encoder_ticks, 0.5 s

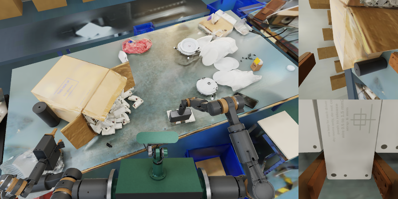R joints 46 103 93 68 2 35 2, 494 -174 21, 8 1 -100, 17 -99 0, 36. L joints -87 -11 -26 -144 76 -97 -134, 250 497 368, 94 0 -35, -35 1 -94, 72. Camera -121 19 1216, 57 1 -82, -1 -100 -2
2575,3221,3105,2818,2069,2447,2069,36,1053,1922,1751,409,2912,940,528,72

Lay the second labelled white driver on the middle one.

2617,3215,3112,2823,2068,2481,2067,29,1053,1922,1751,409,2912,940,528,72
